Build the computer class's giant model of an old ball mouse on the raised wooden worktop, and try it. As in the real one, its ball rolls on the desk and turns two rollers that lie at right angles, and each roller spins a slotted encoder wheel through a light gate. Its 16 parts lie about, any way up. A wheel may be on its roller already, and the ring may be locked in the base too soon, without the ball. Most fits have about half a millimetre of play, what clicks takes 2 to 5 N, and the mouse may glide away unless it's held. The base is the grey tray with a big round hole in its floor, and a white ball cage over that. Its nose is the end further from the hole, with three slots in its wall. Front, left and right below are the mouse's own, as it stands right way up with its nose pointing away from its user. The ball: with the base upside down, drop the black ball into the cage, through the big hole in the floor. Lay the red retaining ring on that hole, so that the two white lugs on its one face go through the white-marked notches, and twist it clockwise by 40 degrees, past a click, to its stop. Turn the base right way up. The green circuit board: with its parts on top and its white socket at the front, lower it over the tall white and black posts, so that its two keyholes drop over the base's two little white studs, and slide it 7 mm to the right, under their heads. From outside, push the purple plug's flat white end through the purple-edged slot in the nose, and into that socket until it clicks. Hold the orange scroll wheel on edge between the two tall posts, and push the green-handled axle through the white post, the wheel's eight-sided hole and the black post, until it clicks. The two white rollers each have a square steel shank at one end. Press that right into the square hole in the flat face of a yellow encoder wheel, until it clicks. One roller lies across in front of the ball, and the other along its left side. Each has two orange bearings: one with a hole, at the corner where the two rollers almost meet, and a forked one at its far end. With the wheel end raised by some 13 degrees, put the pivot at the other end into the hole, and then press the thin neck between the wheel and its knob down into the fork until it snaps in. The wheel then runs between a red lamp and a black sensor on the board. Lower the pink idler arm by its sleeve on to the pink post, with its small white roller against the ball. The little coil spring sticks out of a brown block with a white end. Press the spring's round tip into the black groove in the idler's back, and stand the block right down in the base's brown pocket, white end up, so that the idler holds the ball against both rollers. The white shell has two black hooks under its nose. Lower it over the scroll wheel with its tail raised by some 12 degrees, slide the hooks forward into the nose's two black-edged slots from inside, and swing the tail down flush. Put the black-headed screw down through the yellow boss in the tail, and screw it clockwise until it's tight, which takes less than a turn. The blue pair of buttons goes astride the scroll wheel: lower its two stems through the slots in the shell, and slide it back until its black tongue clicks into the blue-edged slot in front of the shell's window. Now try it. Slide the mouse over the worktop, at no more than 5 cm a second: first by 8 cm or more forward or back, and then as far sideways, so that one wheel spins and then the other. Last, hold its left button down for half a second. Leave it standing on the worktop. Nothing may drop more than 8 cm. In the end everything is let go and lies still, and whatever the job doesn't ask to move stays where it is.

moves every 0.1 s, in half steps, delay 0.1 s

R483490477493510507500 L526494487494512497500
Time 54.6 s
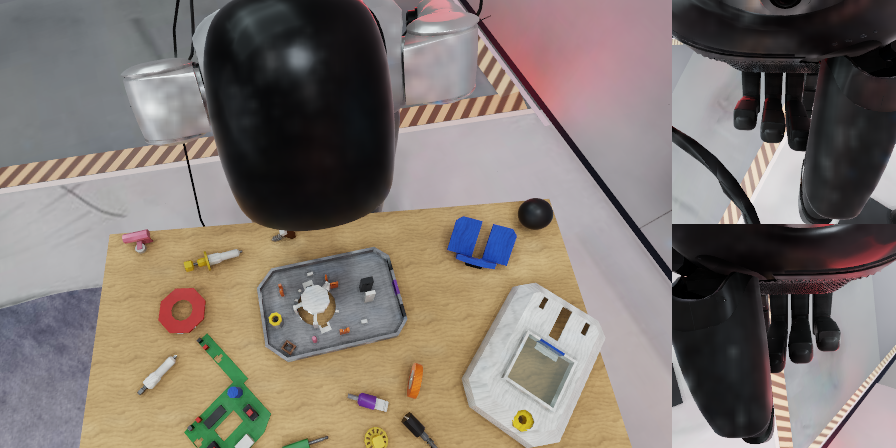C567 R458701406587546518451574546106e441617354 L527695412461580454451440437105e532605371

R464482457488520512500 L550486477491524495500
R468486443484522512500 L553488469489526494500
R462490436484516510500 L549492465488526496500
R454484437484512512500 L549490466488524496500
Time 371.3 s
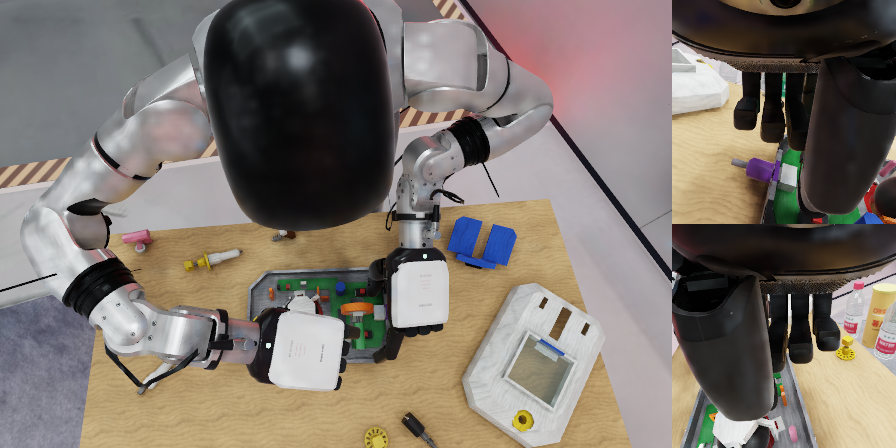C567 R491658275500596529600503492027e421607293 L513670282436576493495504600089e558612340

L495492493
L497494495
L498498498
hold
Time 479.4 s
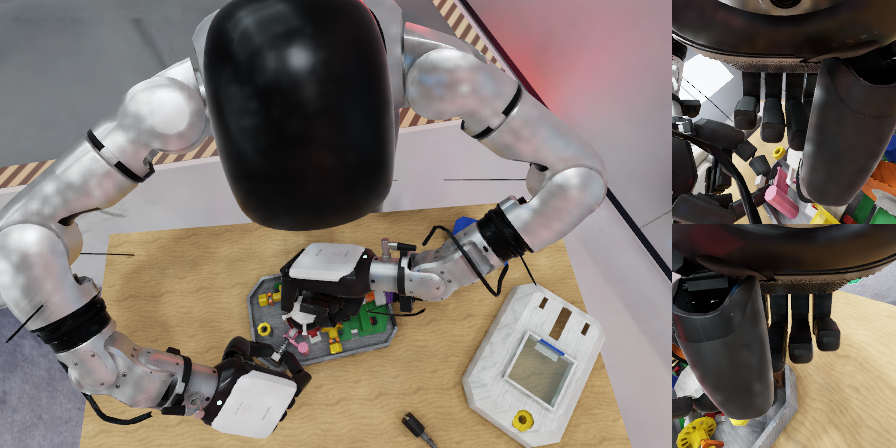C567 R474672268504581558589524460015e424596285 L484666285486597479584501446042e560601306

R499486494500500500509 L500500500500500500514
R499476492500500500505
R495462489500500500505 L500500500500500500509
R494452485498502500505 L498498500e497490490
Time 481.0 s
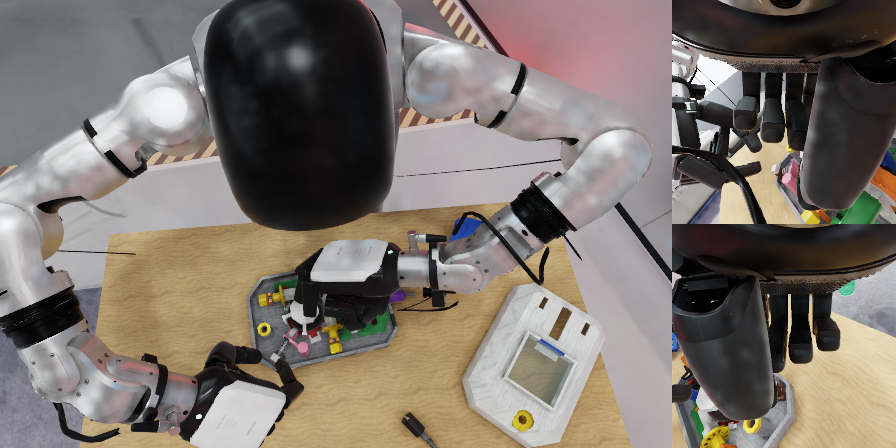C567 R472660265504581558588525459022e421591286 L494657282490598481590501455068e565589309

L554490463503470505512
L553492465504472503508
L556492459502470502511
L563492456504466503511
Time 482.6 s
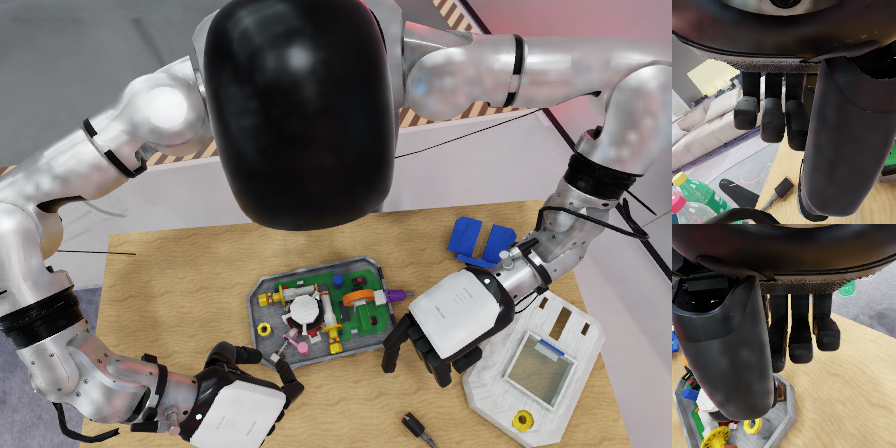C567 R472659265504582558588525460023e421591286 L532655265497599489597506524098e569579319

L577502485502468498500
L580502489502468498500
L588502490502466498500
L584502492503468496500
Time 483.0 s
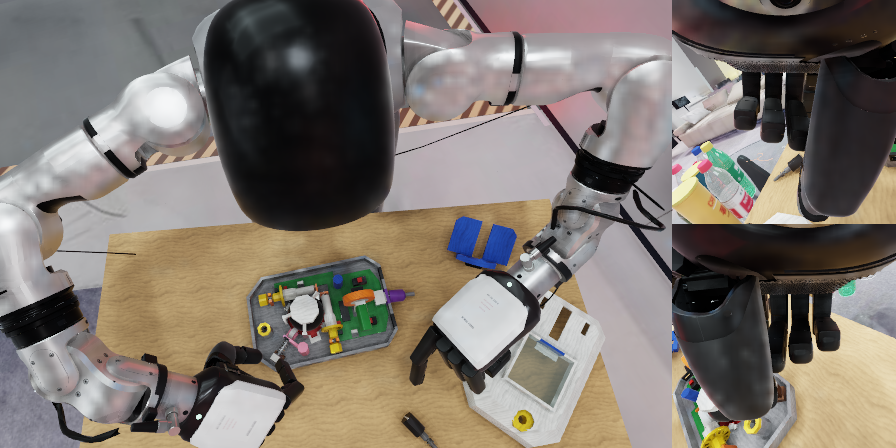C567 R472659265504582558588525460023e421591286 L542656264497600492591506541098e569578320

L586502492505466497500
L592502495505464497500
L585502496505468497500
L587502496505468495500
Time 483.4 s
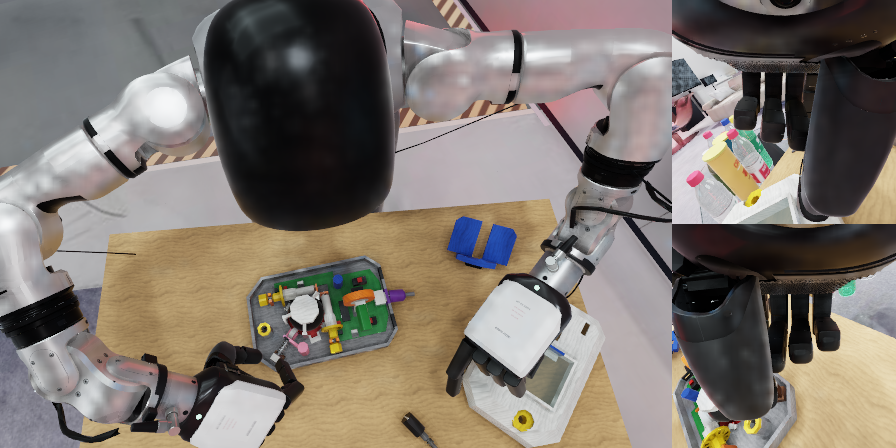C567 R472659265504582558588525460023e421591286 L553657263497600496582505557098e569577321

L585500496503468494500
L587500498503468494500
L569498500503476494500
L561498498503480494500
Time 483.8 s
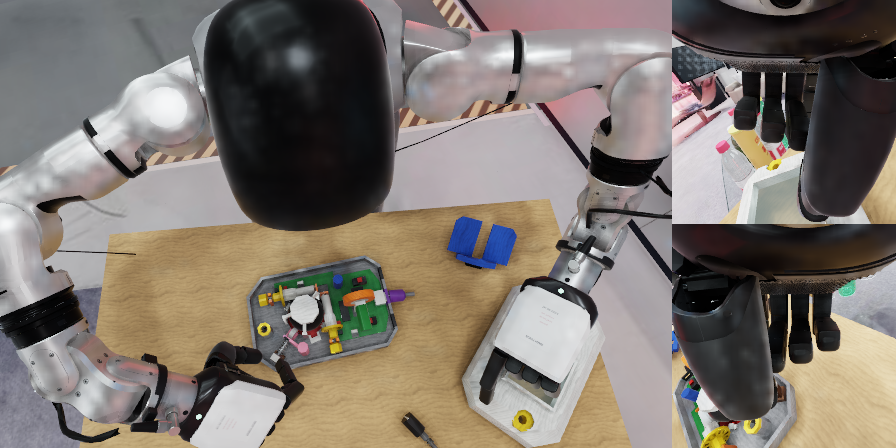C567 R472659265504582558588525460023e421591286 L563658263497600498572503569098e569577321

L555498498501482494500
L559496496501482494500
L553498497501484494500
L546498500501486494500
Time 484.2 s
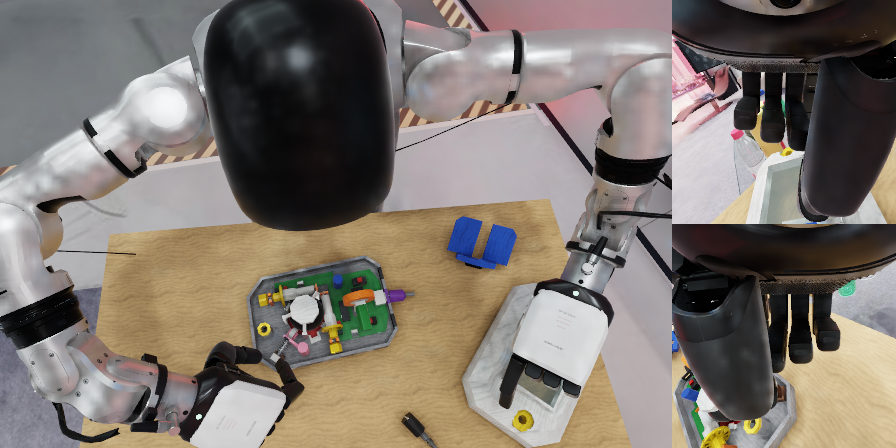C567 R472659265504582558588525460023e421591286 L568659263497600500566502575098e569577321

L543498498501488494500
L545496498501488494500
L547496498501488494500
L543494498499488494500
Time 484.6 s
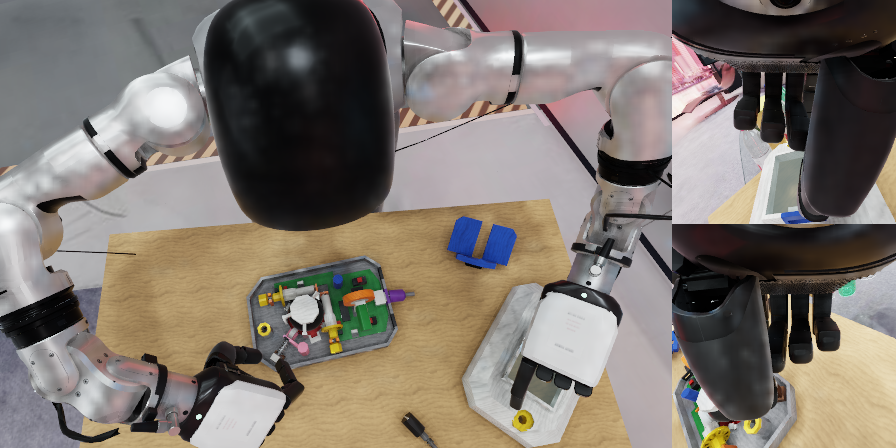C567 R472659265504582558588525460023e421591286 L571659263497600501562501578098e569578321

L535496499499492494500
L531496498499494492500
L529494498499496492500
L526494500499496492500
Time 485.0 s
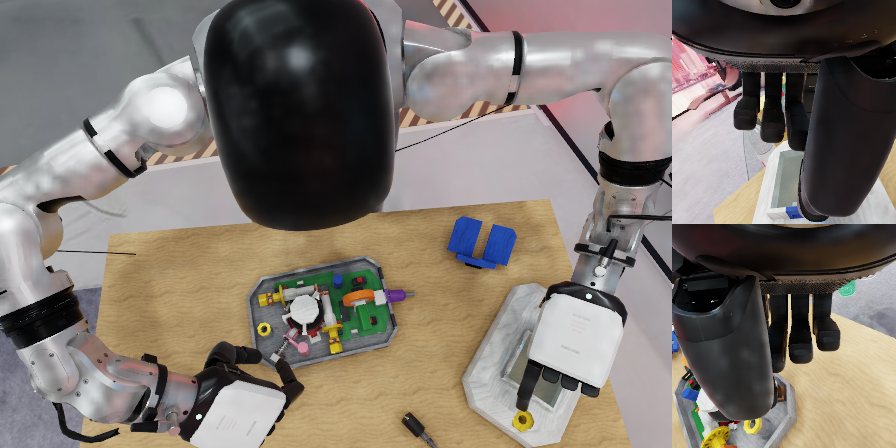C567 R472659265504582558588525460023e421591286 L573659263496600501560501580098e569578320

L525492497499496494500
L527492498499496494500
L524494499499496494500
L516494498
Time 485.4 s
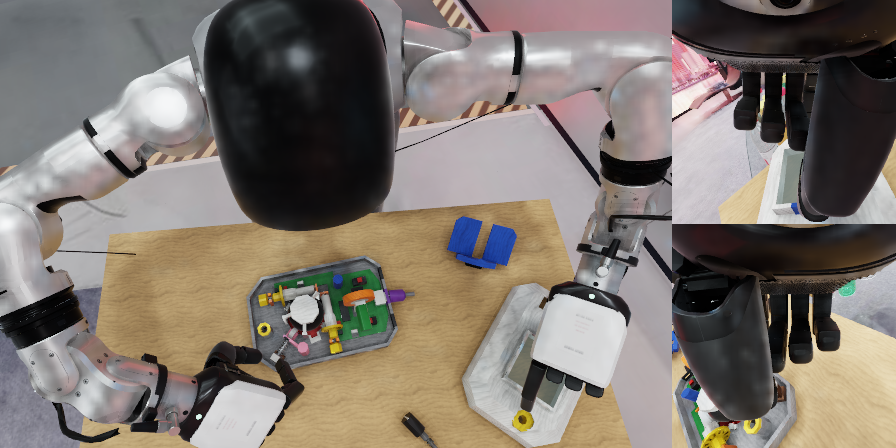C567 R472659265504582558588525460023e421591286 L575659263498600501559500580098e569578321

L506496499
L502498498
hold
hold
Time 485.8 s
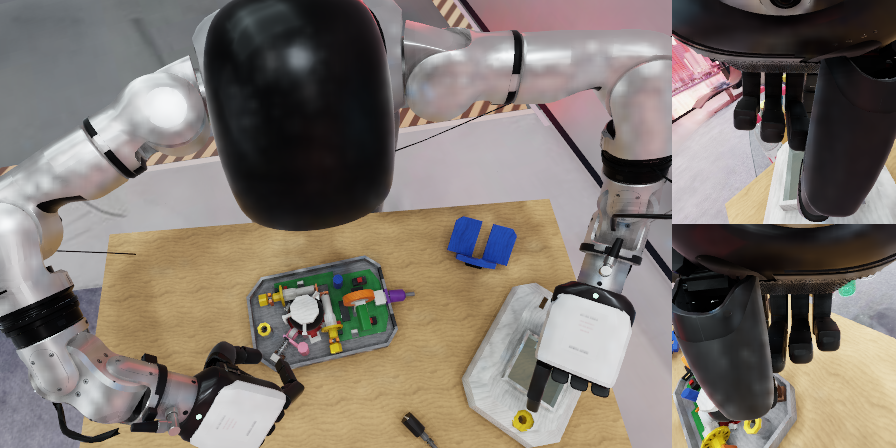C567 R472659265504582558588525460023e421591287 L576659263500600501559499581098e569577321

hold
R500502500e500502500
R504502501498498498500e500504502
R510502501495496495500e497506504
R514504504491494493500e497510506
R520502505488490488500e495512507
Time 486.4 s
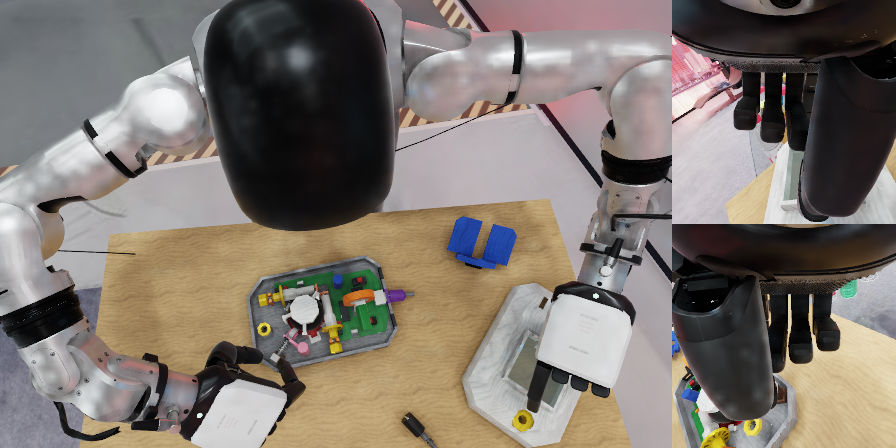C567 R473660265505582557589522460023e421592287 L576659263500600501559499581098e569577321

R522498505484488486500e495514509
R523496505482486483500e492516513
R525492508481486479500e492516515
R525488508477484479500e492516517
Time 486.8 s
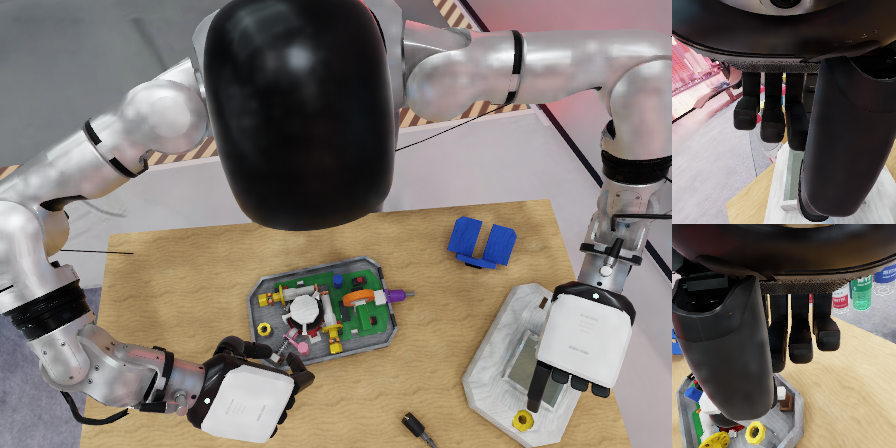C567 R476660267508586551593512465023e420594289 L576659263500600501559499581098e569577321

R525486510475482478500e489516521
R521484511475482478500e487516522
R515480510473484478500e486512524
R512478516475482478500e486510526
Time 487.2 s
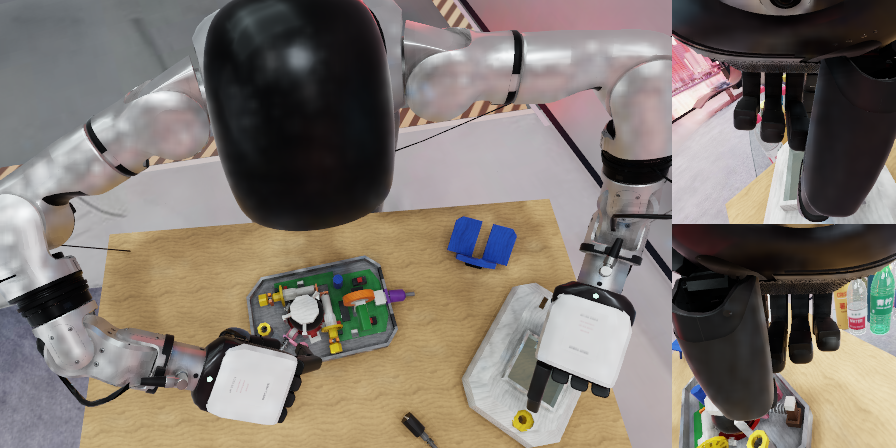C567 R479660270515590541596497472023e418597293 L576659263500600501559499581098e569577321

R505478519474482480500e486508528
R501478518474482482500e486506528
R495480523476482485500e486502528
R491480523477480489500e486498526
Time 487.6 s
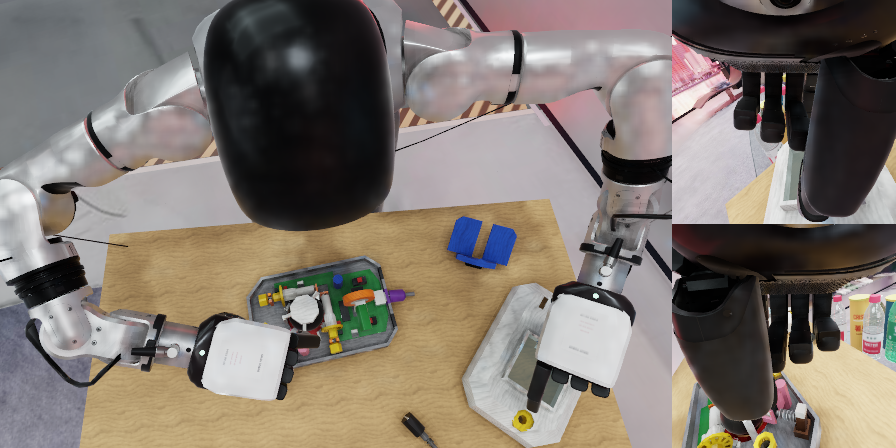C567 R479657274521592532597484483023e415599298 L576659263500600501559499581098e569577321

R485482524479482491500e486496526
R480486527483482494500e488494527
R476488529484482496500e488492525
R476488525486482498500e489490521
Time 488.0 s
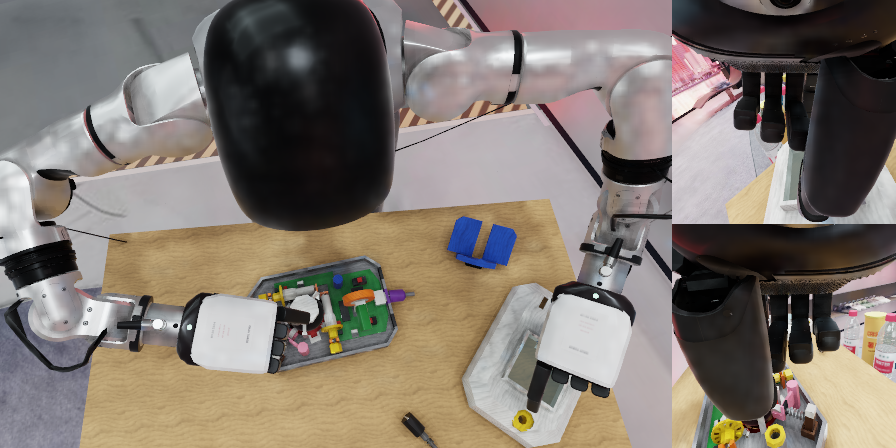C567 R476656279523594524597478494023e413599303 L576659263500600501559499581098e569577321

R474492529490484501500e491490519
R476494527492486501500e492490517
R478496525494488501500e492490515
R481496520496490501500e494492511
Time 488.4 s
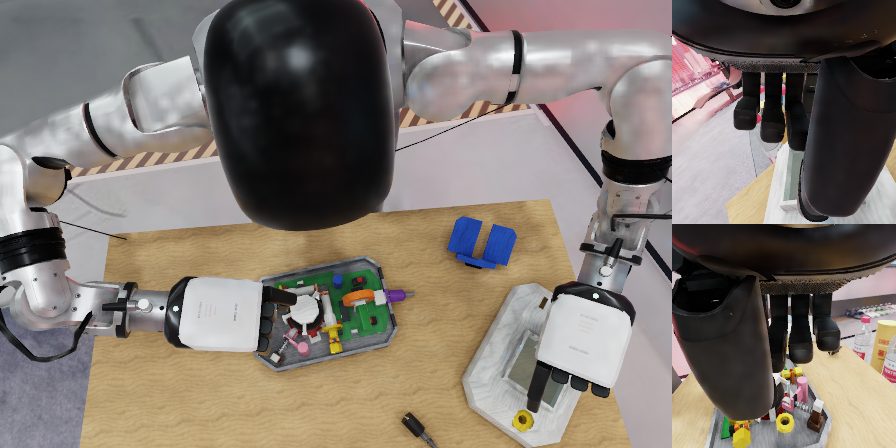C567 R471654283521596520597478504023e411597306 L576659263500600501559499581098e569577321

R486498516498492502500e497492508
R492500515e497494506
R496502514e497496504
R498502512
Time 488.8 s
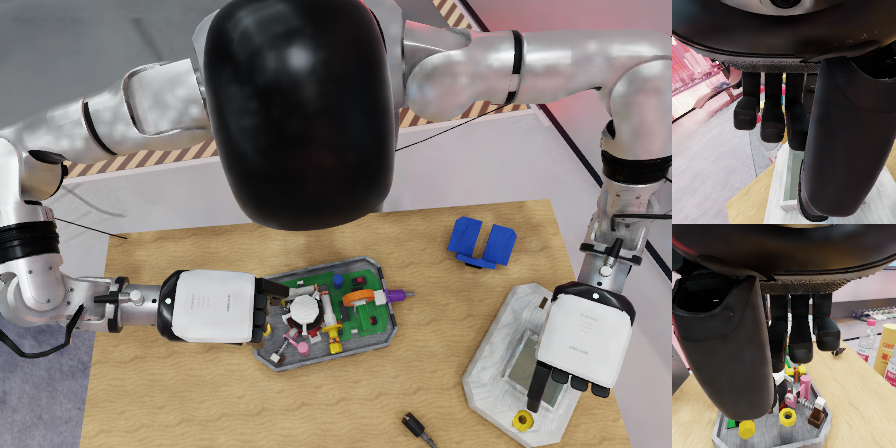C567 R469654284519597518597479508023e411596307 L576659263500600501559499581098e569577321

R499502510
R501502510
R500502512
R501502510
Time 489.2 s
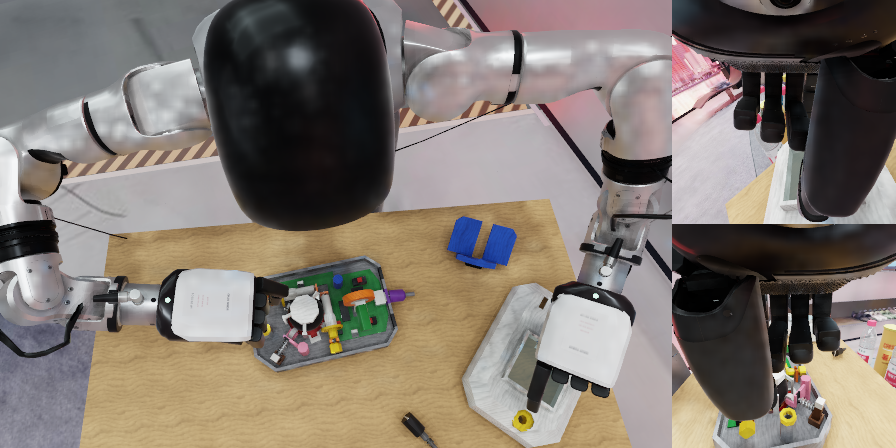C567 R469654284519597518597479509023e410596307 L576659263500600501559499581098e569577321

R501500506
hold
hold
hold
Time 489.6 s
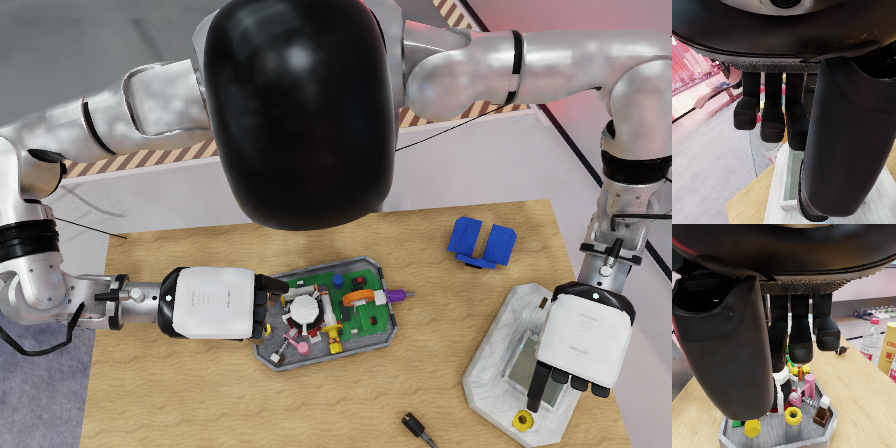C567 R469654286519596519597479509023e410596308 L576659263500600501559499581098e569578321

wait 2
R498500530503506492500 L500512500
R496500558504512484500 L498524502
R497494568501516480500 L500532502
R496490558495516479500 L503532505
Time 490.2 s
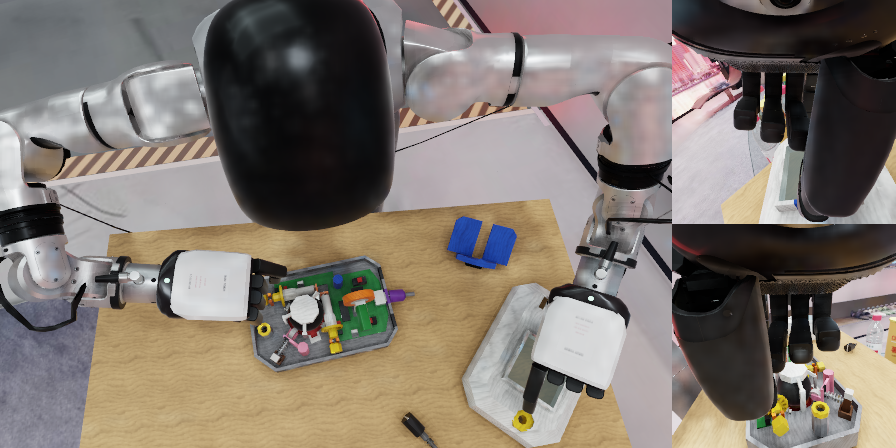C567 R468655294526594524596473501023e409597315 L575661262499600501559500581098e569579320

R497496566499514482500 L503528505
R498502574502514482500 L505524505
R505506579504512482500 L506516503
R509510580506512483500 L505510505
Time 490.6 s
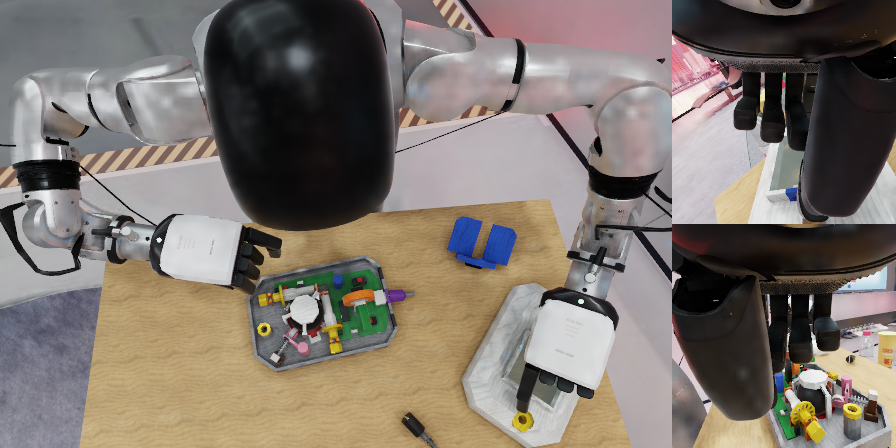C567 R469653305541589520591460490023e411600332 L575665262499600501559500581098e569583319

R506510555503506490500 L503504505
R511512554505504491500 L501504504500500500460
R513510554505504491500 L501504504500500500460
R516510561510508489500 L501504504500500500480
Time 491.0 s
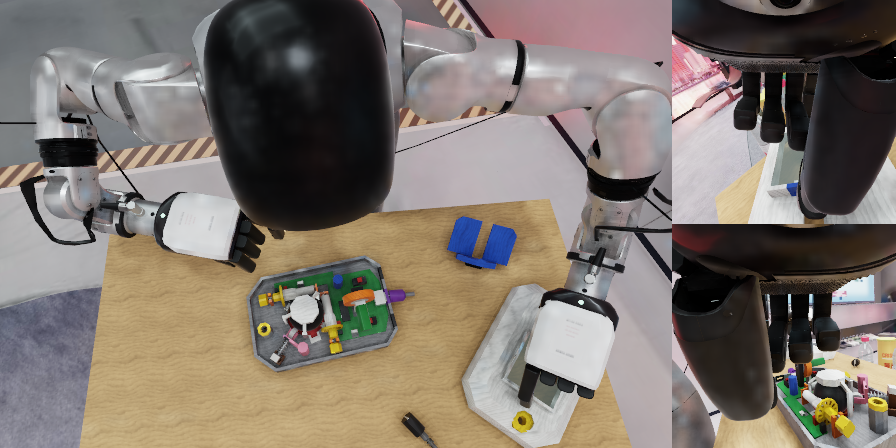C567 R470654313549585517587453485023e413600340 L575666262500600500559500581085e569584319

R510510546509504495500e499482510 L499504504500500500483
R511508540507502495500e494480501 L499504504500500500483
R511504538507504493500 L499504504502500500483
R513502536507506491500 L497504504
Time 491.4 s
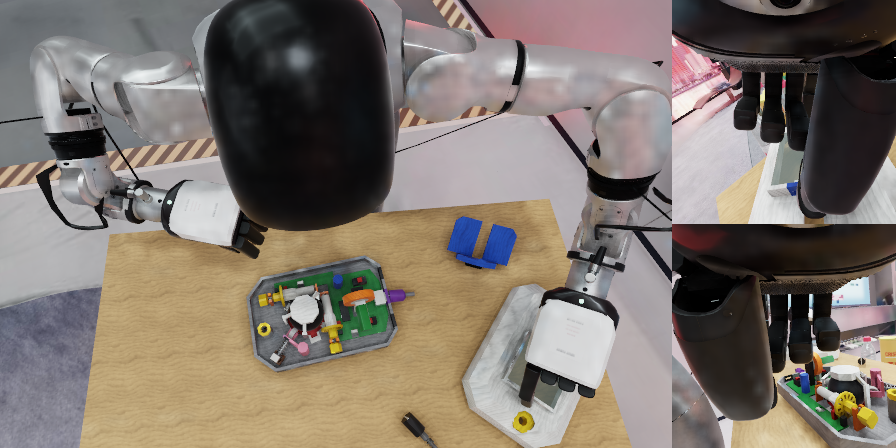C567 R471656318553583517585450482023e414599342 L576666262500600500559500581084e569584319

R509504540507504493500 L499504504
R508506542509502495500e494486497 L497504504
R509506540509502495500e493484493 L497504504
R509502538509502495500 L499504504
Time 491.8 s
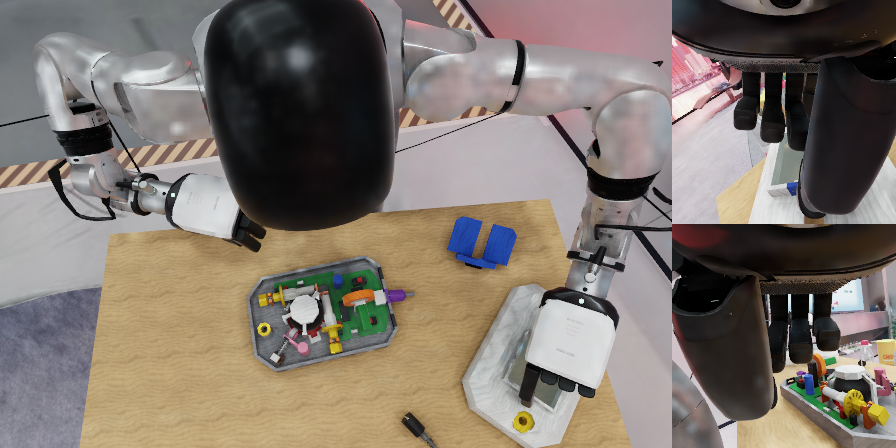C567 R472657321556581516582447480023e414598343 L576666262500600500559500581084e569584319

R511500534507504495500 L499504504
R508500531506502497500 L498502502
R506502529508498499500e496492497 L500502502
R504500527508498499500e495492495 L499502504
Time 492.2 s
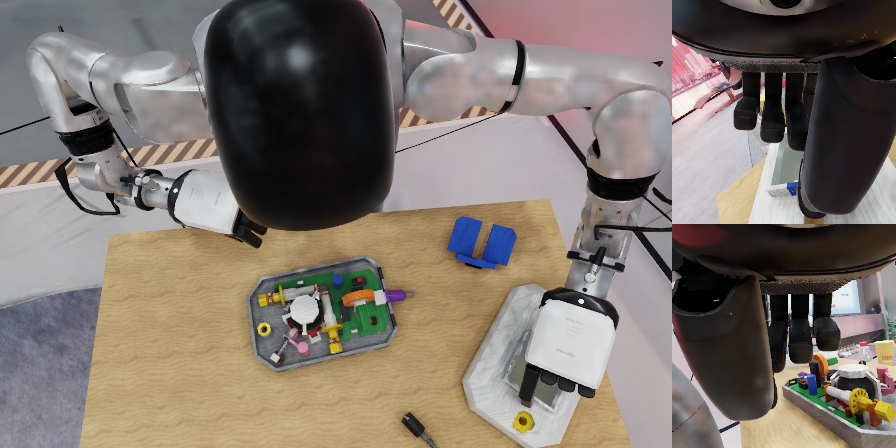C567 R473657322558580515581445478024e413598342 L576666262500600500559500581084e569584319

R505498525508498499500
R505500525508500499500
R505500525508498499500
R503500521506498501500
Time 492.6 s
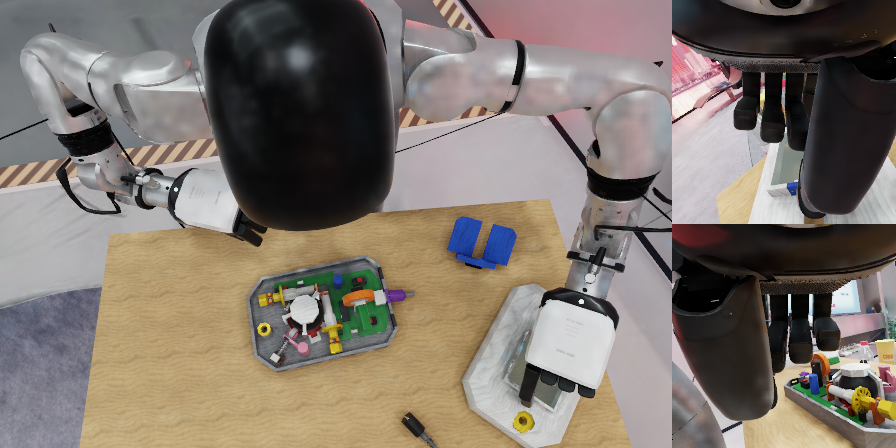C567 R473657323559579516580445477024e413597342 L576666262500600500559500581084e569584319

R502500514
R503500508
hold
hold
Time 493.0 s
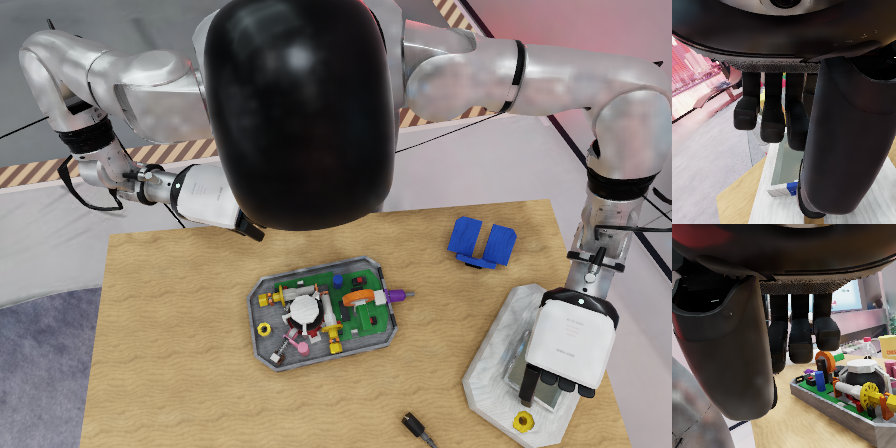C567 R473657325558579518581446476024e413596342 L576666263500600500559500581084e569584319

hold
L500494502
L498488502
L496478501
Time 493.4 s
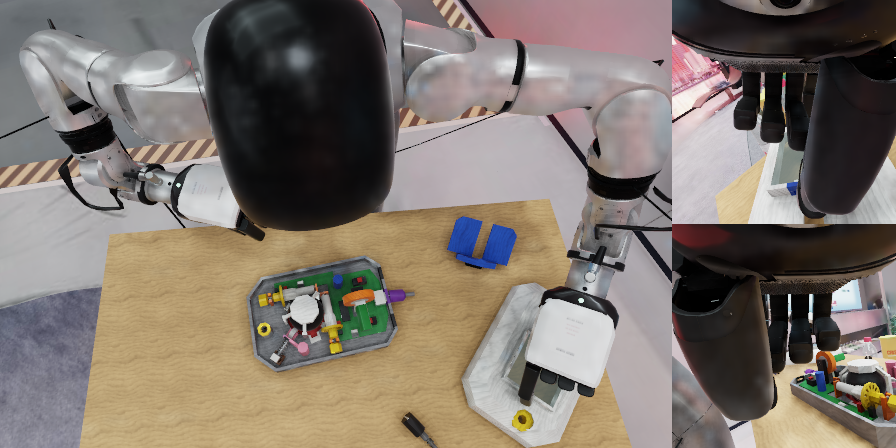C567 R473657325558579518581446477024e413596342 L575666263499600501559500581084e569583319

L494466497
L495456493
L496450487492500497490
L497458479488500496490
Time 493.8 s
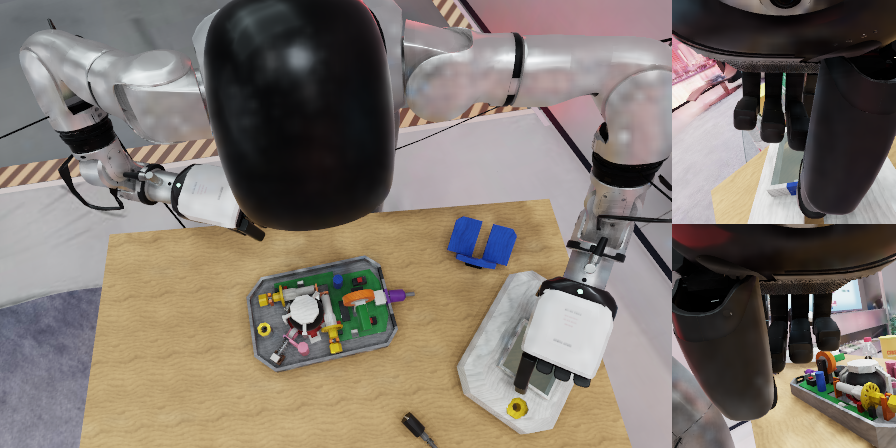C567 R473657325558579518581446477024e413596342 L574663267498600506559496581084e569579320

L500468474488500496490
L504476472488500496490
L510478473490500497490
L510478473490500497490
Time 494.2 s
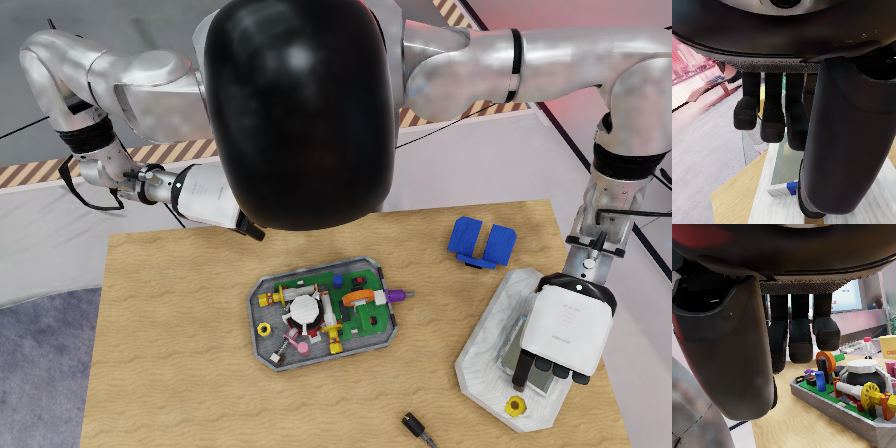C567 R473657325558579518581446477024e413596342 L572662268498600505559497581084e569577321

L510476473488500496490
L505482480490500497490
L504488486494500497490
L501494492
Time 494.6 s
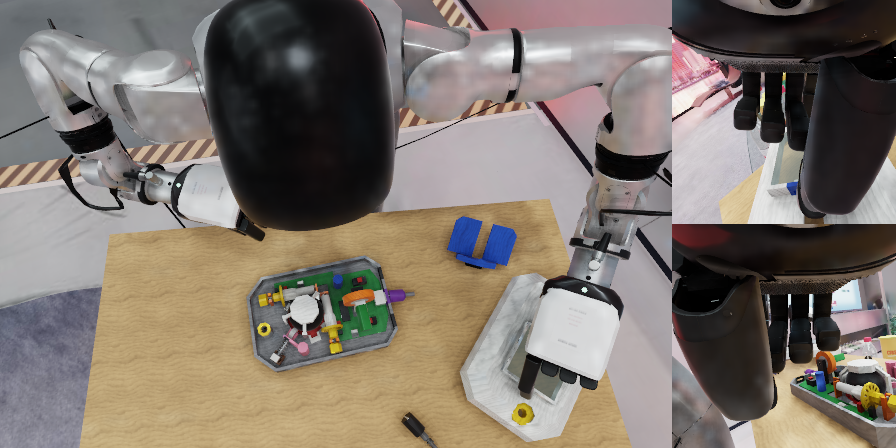C567 R473657325558579518581446477024e413596342 L573659265500600502559499581084e569576321

L501496496
hold
hold
hold
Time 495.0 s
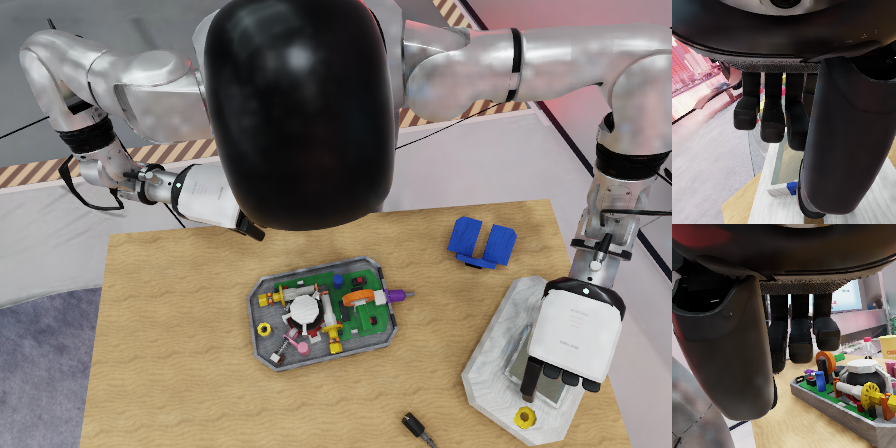C567 R473657325558579518581446477024e413596342 L574659264500600501559499581084e569576322

hold
L476490513497512506490
L452480528495526509490
L434474539494534513490
L429478547496538516490
L427480548496538516490
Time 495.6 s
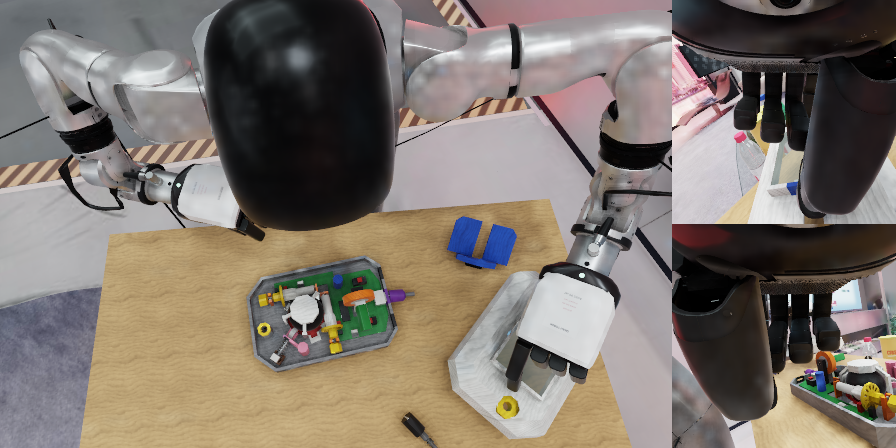C567 R473657325558579518581446477024e413596342 L567654267495600497569506572084e568573323

L429480549496538516490
L426478550496538518490
L428478551496536518490
L428478553498536516490
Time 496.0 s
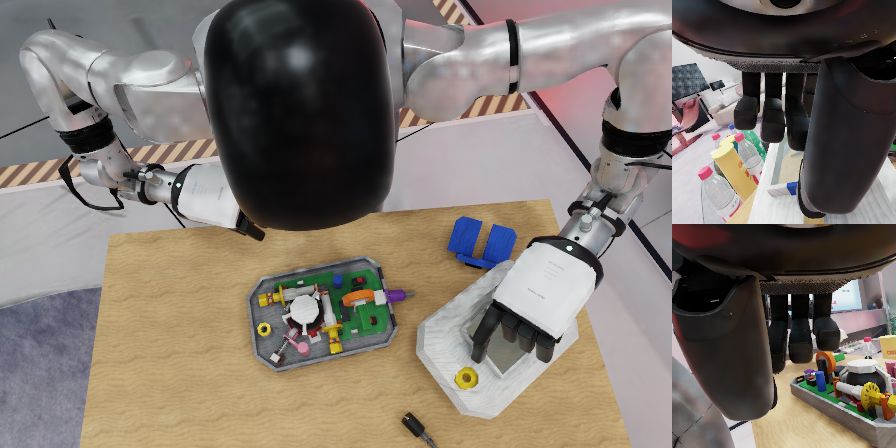C567 R473657325558579518581446477024e413596342 L555649274486599494583515554084e568571324

L428478553498536516490
L426478550496536516490
L424480550496534518490
L421482545498530516490
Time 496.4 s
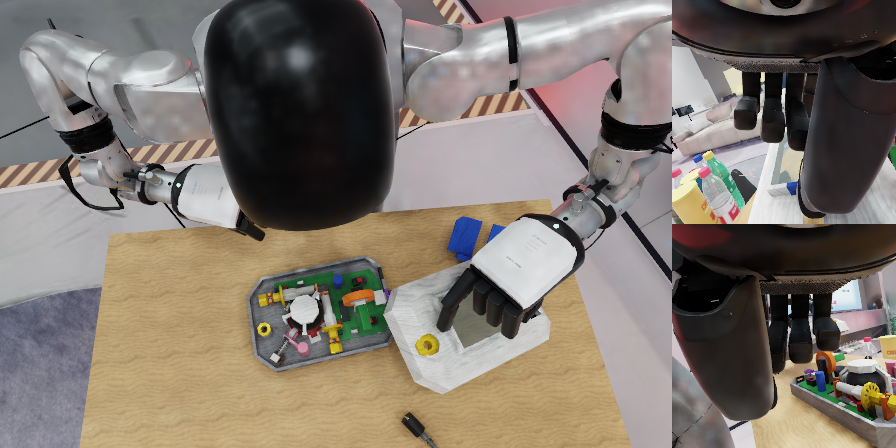C567 R473657325558579518581446477024e413596342 L544644280477597493591524535084e567569325

L418486541500526514490
L411490532500518512490
L408492523501512510490
L433496517501506508490
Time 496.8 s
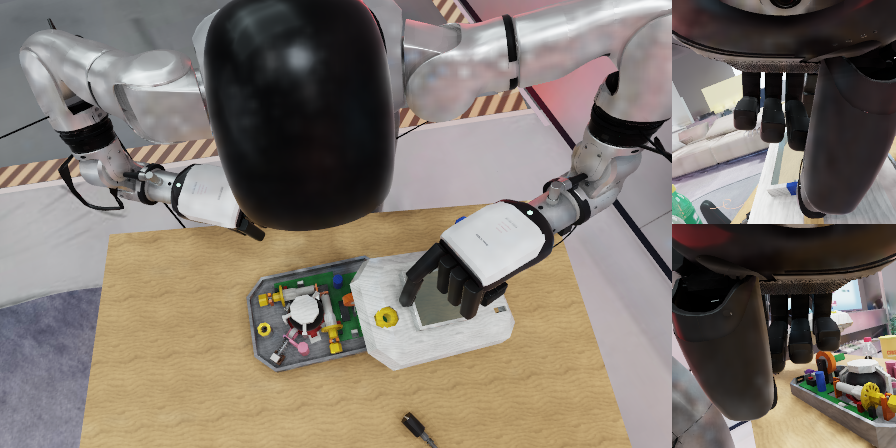C567 R473657325558579518581446477024e413596342 L531641285470595495593530522084e567568325

L432498513503504508490
L424502510503502506490
L428500512503502508490
L421498513503502508490
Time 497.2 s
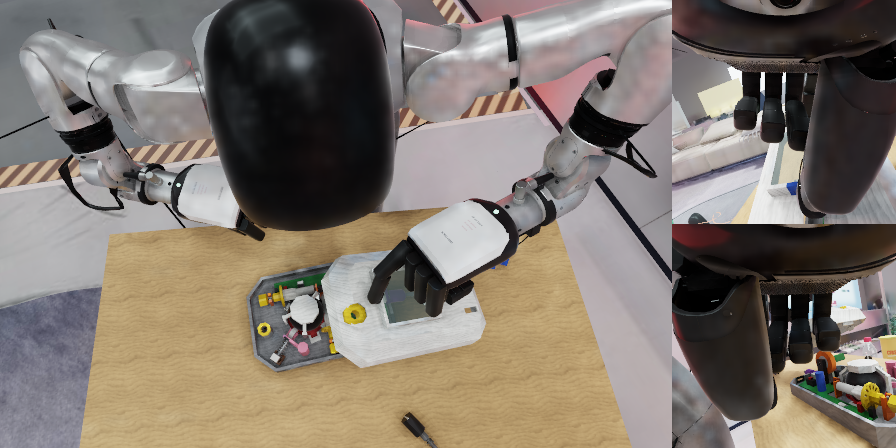C567 R473657325558579518581446477024e413596342 L521641285469595494593531520084e567569325

L415500512503502508490
L423500514505502509490
L421496513503502510490
L423496514503502508490
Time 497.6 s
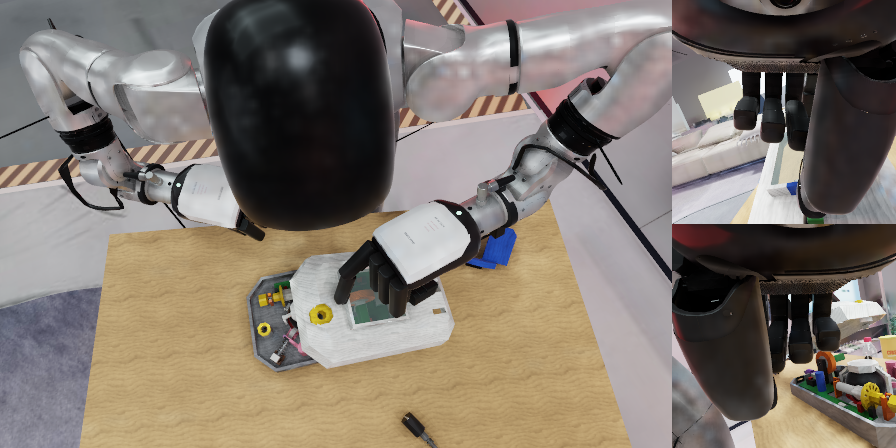C567 R473657325558579518581446477024e413596342 L511642285468594494592533520084e568572324

L421494515503502510490
L433496515503502508490
L441498514503502508490
L445496515503504508490
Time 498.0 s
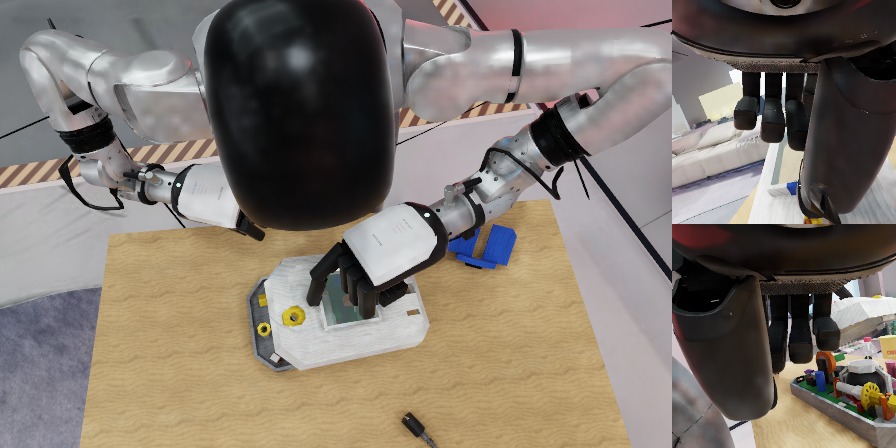C567 R473657325558579518581446477024e413596342 L501642285467594494592534520084e569578321

L459494517503504506490
L464496515503504506490
L464496513503504508490
L462496515503504510490e499532504
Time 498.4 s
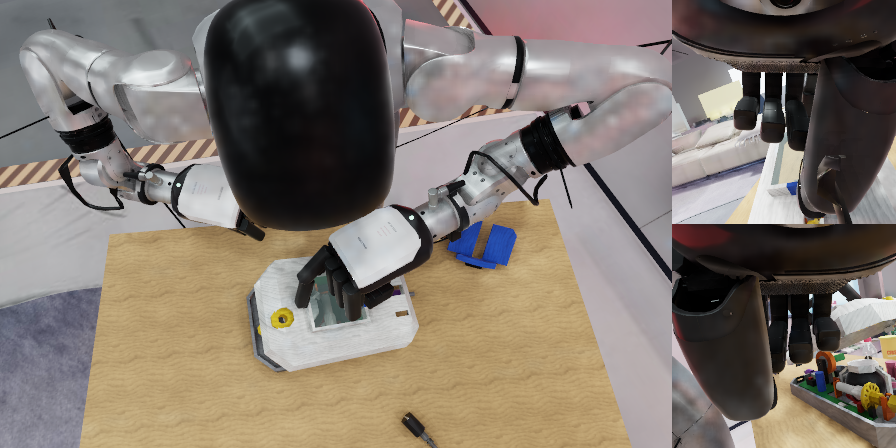C567 R473657325558579518581446477024e413596342 L497644284467594494592534520084e569582320

L468498512501504508490e499530506
L467494507499504508490
L464488501495506507490
L468490510499504508490
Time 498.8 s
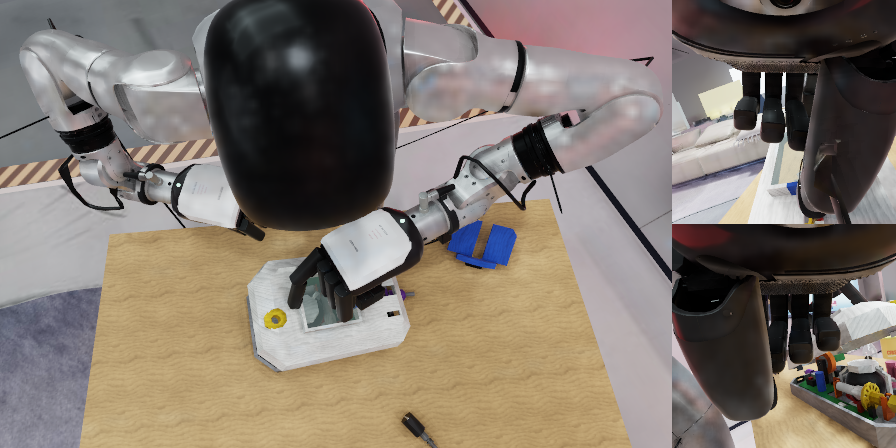C567 R473657325558579518581446477024e413596342 L495646285467594495592534521084e569587320

L474490511501504508490
L476486511501504508490
L476486513501504508490
L476484515501504508490
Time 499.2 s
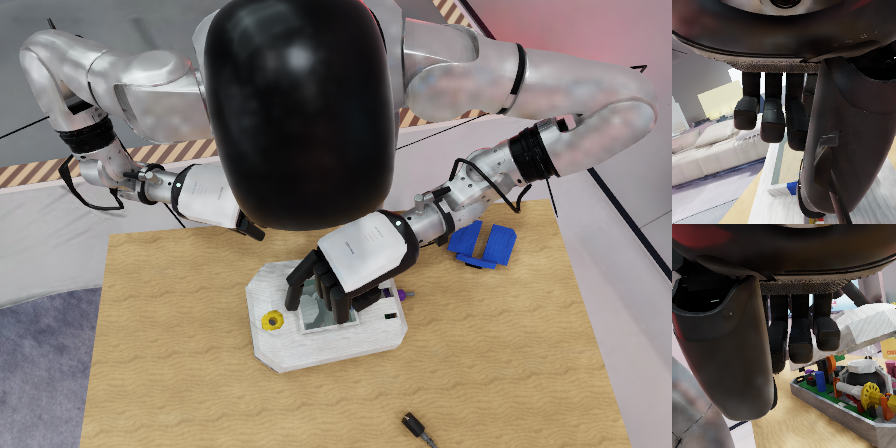C567 R473657325558579518581446477024e413596342 L494647284467594494592533521084e569588320

L476484515501504508490
L482486512501504506490
L488494510
L493498507
